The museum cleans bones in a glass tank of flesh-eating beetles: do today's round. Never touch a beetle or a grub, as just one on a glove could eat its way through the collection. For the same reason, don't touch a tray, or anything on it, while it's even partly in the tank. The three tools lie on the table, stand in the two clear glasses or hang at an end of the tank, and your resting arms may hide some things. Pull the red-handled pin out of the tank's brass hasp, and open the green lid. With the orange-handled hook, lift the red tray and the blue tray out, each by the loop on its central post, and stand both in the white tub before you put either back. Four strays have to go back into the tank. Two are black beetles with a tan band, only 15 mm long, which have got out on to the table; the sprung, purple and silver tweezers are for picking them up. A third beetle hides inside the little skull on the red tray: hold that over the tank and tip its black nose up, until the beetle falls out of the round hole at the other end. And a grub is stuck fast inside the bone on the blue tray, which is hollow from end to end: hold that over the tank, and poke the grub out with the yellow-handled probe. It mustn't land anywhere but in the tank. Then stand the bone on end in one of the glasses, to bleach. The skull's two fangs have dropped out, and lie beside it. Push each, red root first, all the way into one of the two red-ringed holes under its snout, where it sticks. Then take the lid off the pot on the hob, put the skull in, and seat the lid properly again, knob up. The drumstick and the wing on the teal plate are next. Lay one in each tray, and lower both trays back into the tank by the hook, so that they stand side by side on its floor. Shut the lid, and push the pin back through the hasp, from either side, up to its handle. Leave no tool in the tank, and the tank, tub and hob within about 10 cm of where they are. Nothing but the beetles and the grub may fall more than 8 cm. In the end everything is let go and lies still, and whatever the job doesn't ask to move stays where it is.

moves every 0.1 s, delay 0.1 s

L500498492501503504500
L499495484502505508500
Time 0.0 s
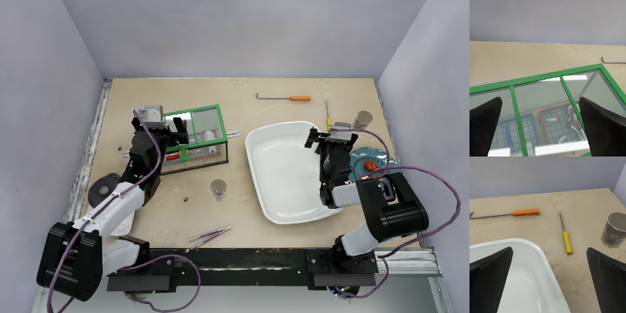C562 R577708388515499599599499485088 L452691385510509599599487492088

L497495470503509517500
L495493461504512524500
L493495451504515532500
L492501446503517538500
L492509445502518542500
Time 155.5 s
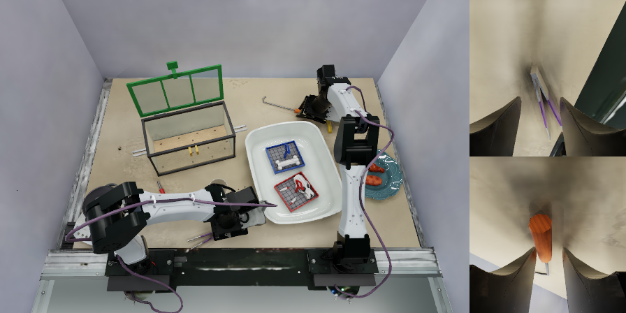C562 R567743428489597523465518408030 L491741312515599503519500402044

R500502499 L504506502501501498500
R500502499 L502502501
R500502499
R500502499
hold
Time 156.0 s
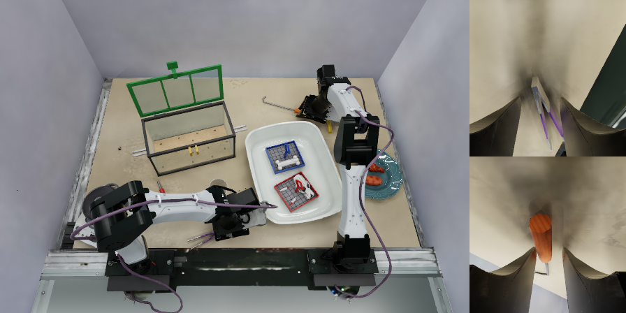C562 R567743428489597523465518408030 L492743312517599503519500402044

hold
hold
R500502499
R500502499
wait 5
L500500500501500500460
L500500500501500500460
L499500501501500500468
L498498502501500501495
L499497502501500501495
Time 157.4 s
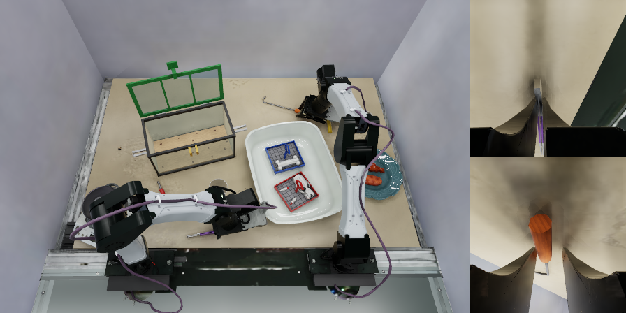C562 R567743428489597523465518408030 L492743312518598502518499402006

L498497502501500501495
L498497502
L498497502
L498497502
L499497502
L499498501
L499498501
L499498501
L499498501
L499498501
L499497501
L499498501
L499498501
L499498501
R500480500502500500500 L501484503502498501495
R499459501504500500500 L504470504504497502495
R502443499505499498500 L506452503503500501495
R505426497505498496500 L509438501502503498495
R511421491509493493500 L507440502500508497495
R516420483512488490500 L501449503500513499495
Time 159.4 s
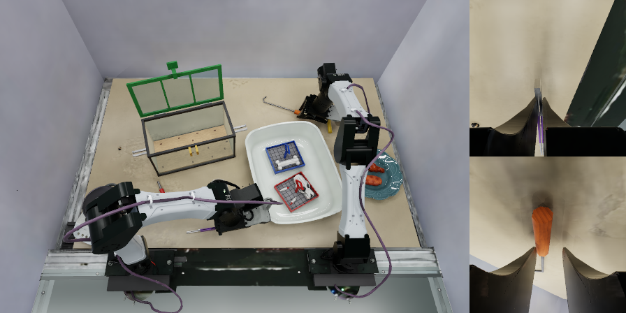C562 R567739425489598519467514407030 L494732313517598504517501401006

R520425467514481486500 L500467503498521503495
R522427460516475483500 L502479503497528505495
R521427458519470480500 L507481504497535504495
R520426462522466478500 L510481505496540503495
R519427463523464477500 L511479506496543502495
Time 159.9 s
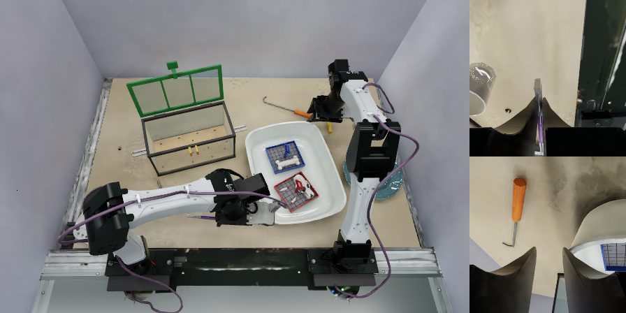C562 R571722408495597522495522403030 L496721315515599501488502401006

R519429460523463477500 L512476506496544501495
R520433461523463477500 L512476505496545501495
R521436460522463476500 L511477505496546501495
R518442460523462477500 L509478504495546502495
R515449460523461478500 L509478504495546502495
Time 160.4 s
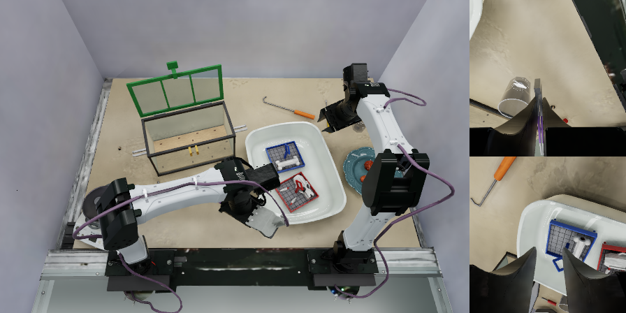C562 R575705388500593537543533416030 L501712318512599493440501420006

R515460458522461478500 L508480504495546502495
R515466459522462478500 L508481503495546502495
R514472461522462478500 L504497504495542504495
R513476461523461479500 L502511505496538505495
R512479459522460479500 L499531504496530505495
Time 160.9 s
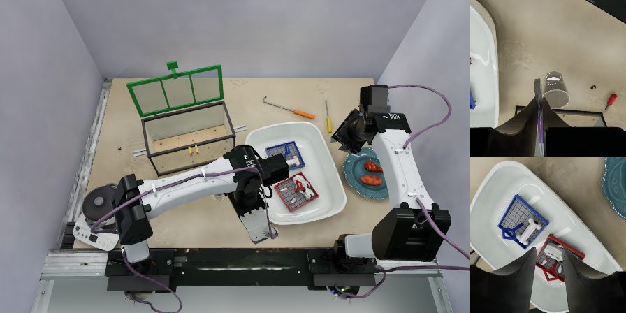C562 R580698366500587550581529449030 L506706322505599487408499461006

R511482456520460480500 L500543503497523504495
R509482458520460480500 L499554502497516503495
R507483459520460480500 L502558503498511501495
R505485463518463482500 L505551505500507499495
R502487468516466484500 L507542506500504498495
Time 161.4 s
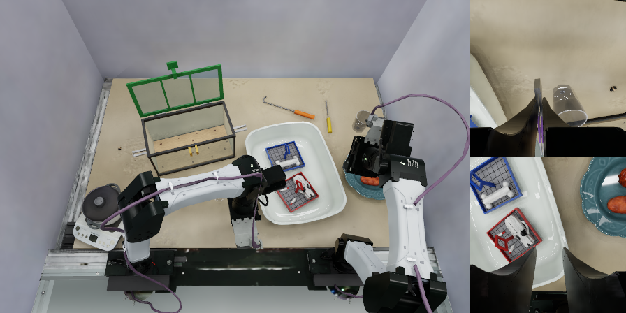C562 R586697347493578562598516492030 L503722321494598483401492486006

R499488478513473488500 L508533506501502497495
R497490485511478491500 L506530505
R495490493509484494500 L502530504
R495490499508490496500 L501531503
R495485503508493497500 L500531503
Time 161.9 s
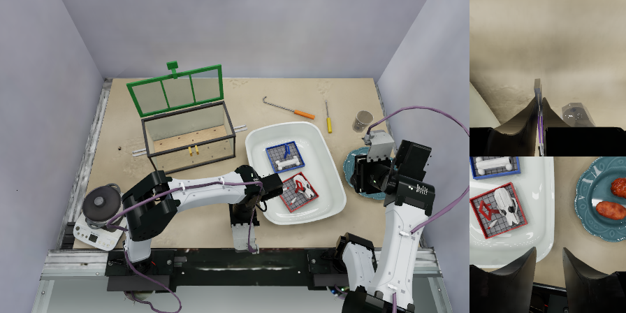C562 R587696338485575565598504518030 L505734321496599484401495490006

R496479505508495497500 L500531503
R497479506508496498500 L500528503
R497479507509497498500 L500526503
R497479507509498498500 L504512503499499497495
R497480507510498498500 L508499502499499493495
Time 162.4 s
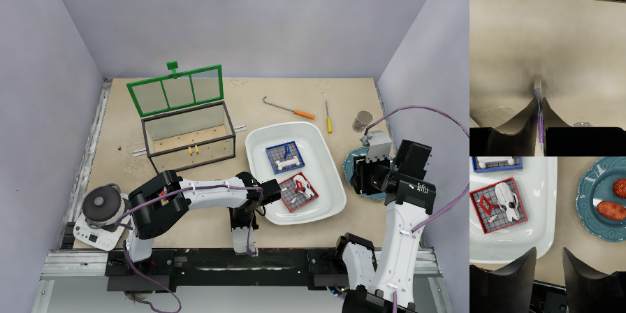C562 R587696337484576563598503521030 L505743321497599484401495490006

R497480507510498498500 L508495501499499494495
R498479507510498498500 L507496501499498494495
R498479507510498498500 L506496500499498495495
R498480507510498498500 L504496500498498496495
R498479507510498498500 L503496499498498496495
